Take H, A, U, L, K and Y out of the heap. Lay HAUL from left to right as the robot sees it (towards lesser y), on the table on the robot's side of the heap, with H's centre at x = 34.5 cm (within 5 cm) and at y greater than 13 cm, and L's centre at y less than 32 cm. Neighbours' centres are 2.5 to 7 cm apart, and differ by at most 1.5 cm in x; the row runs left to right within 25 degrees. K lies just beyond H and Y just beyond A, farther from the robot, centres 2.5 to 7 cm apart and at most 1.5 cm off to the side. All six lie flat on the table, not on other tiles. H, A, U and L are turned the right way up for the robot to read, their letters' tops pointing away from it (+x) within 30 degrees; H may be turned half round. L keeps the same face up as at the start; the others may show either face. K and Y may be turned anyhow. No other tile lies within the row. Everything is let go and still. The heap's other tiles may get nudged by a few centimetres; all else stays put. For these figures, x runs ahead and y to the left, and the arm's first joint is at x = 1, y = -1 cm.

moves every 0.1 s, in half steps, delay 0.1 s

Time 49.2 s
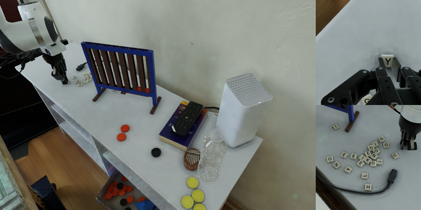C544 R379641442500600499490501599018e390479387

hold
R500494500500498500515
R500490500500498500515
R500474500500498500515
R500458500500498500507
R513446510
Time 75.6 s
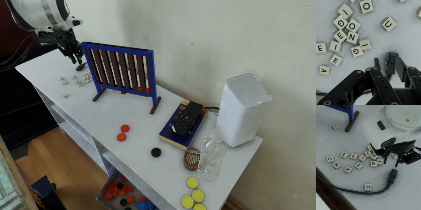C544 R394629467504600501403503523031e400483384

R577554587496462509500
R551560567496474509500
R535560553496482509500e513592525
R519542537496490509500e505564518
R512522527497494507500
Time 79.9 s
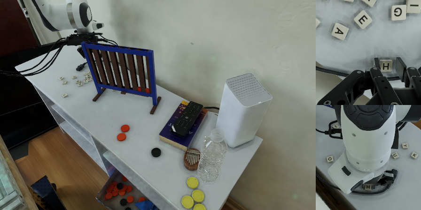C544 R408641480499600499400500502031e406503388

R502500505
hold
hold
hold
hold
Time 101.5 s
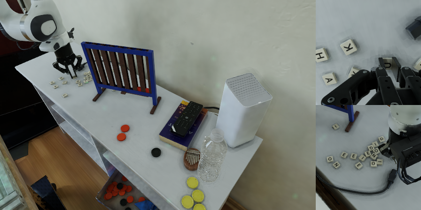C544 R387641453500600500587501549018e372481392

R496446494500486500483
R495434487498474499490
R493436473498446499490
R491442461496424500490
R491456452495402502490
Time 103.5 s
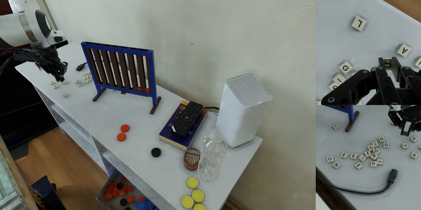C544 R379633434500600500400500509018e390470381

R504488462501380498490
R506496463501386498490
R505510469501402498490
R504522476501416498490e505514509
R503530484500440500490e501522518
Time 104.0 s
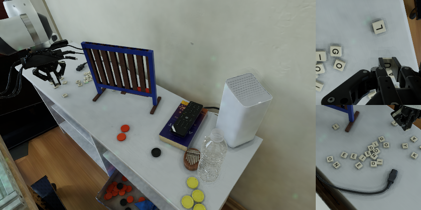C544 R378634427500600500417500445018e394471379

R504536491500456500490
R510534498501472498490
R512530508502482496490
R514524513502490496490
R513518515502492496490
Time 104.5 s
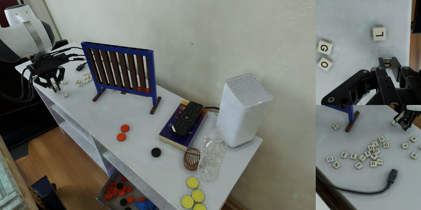C544 R377639424499600499427498432018e394474382

R513512515503494497490
R516508514503494497490
R516504514
R514502513
R514502513
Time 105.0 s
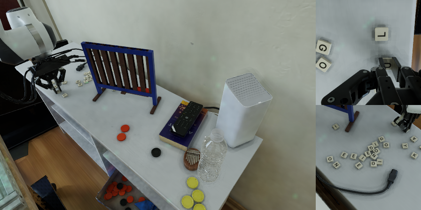C544 R377641425499600499428499431018e394476383

R512502512
R511502509
R508502506
R503502503
hold
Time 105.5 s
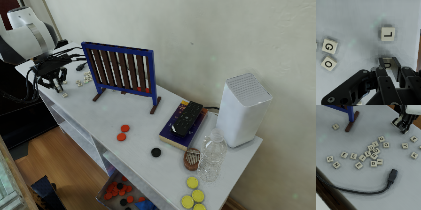C544 R378641426500600500429501430018e393476383

hold
hold
hold
R501494498499500502516
R501488498499500502516
R501474498499502502516
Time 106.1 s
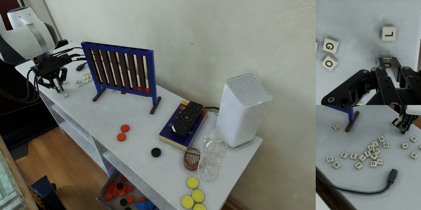C544 R378641426500600500430501429025e394476383

R501460498499502502509
R497422501
R497388501
R490356507
R486336511496502494500
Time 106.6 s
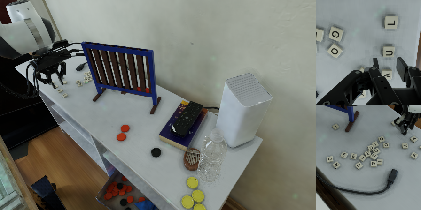C544 R377634431497600502429500429034e395472379

R481338513494502493500
R478348510493500492500
R482378501492500494500
R490406493492500494500
R500442480494500495500
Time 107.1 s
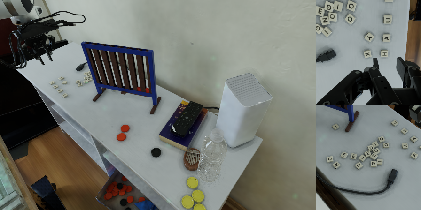C544 R371608441499600503429501429034e392458366

R505468474493502497500
R509482469493502497500
R509486469492502499500
R508486473494502499500
R507486475495502498500
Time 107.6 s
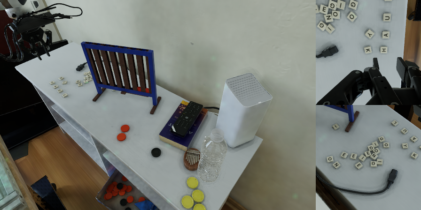C544 R371606440499600502429501429034e390455364

R505486478
R505486485
R502490490
R502494496
hold
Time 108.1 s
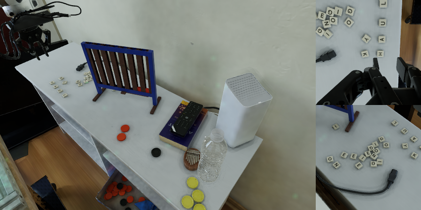C544 R371603437501600500429501430034e389453361

hold
R500504504
R500504504
R500504504
R498504504
R498504504
R498504504
R498504504
R498504504
R498504504
R498504504
R498504504
R500502504
R500502504
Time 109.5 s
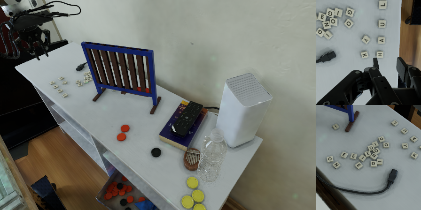C544 R371604437500600500429500430034e389453361

R500500504
hold
hold
hold
hold
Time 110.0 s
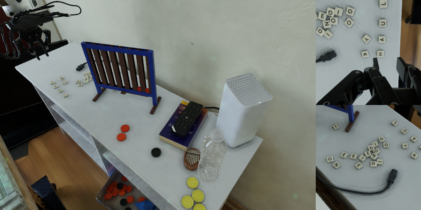C544 R371604437500600500429500430034e389453361

hold
hold
hold
hold
hold
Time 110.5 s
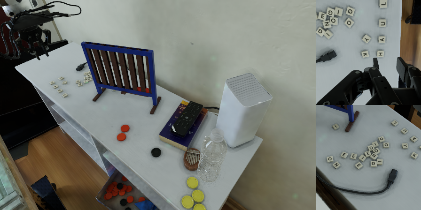C544 R371604437500600500429500430034e389453361

hold
hold
hold
hold
hold
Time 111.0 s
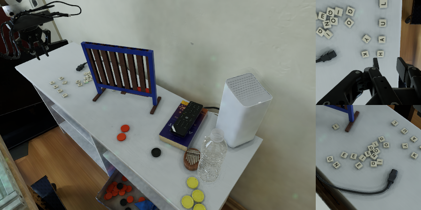C544 R371604437500600500429500430034e389453361

done
